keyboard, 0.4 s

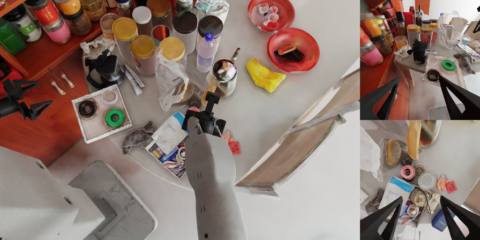R 81 899 269, 9 95 30, 94 2 -33, 81. L -471 886 378, 74 37 56, 60 0 -80, 89. Camera 1040, 0 95 30, 100 0 0

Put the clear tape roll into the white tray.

R> d1 f14 w5 e1
